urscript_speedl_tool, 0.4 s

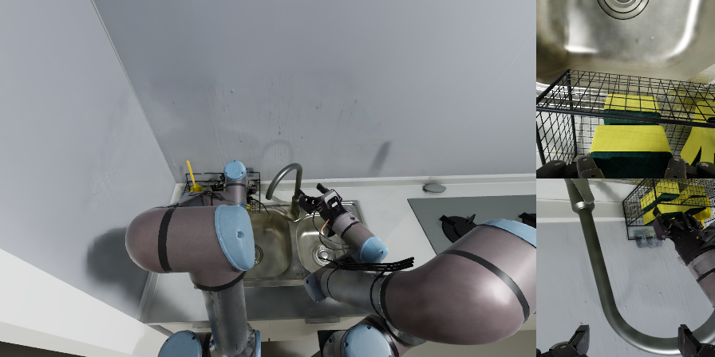R 137 648 534, -49 10 87, -86 -25 -45, 88. L -127 875 679, -2 93 37, -99 2 -10, 56. Camera 957, -1 75 67, 100 1 0

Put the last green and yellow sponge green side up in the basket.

speedl(in_tool([0.000, 0.000, 0.000, 0.00, 0.00, 0.00]), a=5) # right
rq_move(0) # right
speedl(in_tool([-0.001, 0.000, -0.003, 0.00, 0.00, 0.00]), a=5) # left
rq_move(22) # left
